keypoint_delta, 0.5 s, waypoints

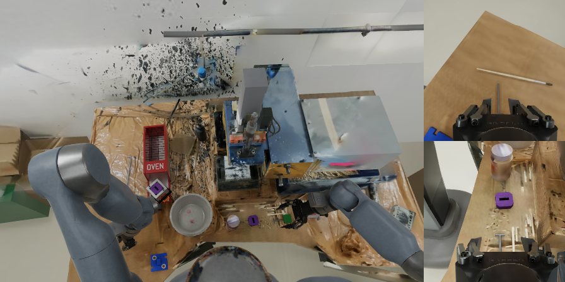R 280 1152 263, -57 82 -8, -13 0 99, 69. L -331 1124 155, -37 91 -20, -55 -4 84, 30. Camera 1187, 0 88 47, 100 -1 0

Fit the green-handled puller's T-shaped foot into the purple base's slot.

R501527499492499552507499449 L500500500
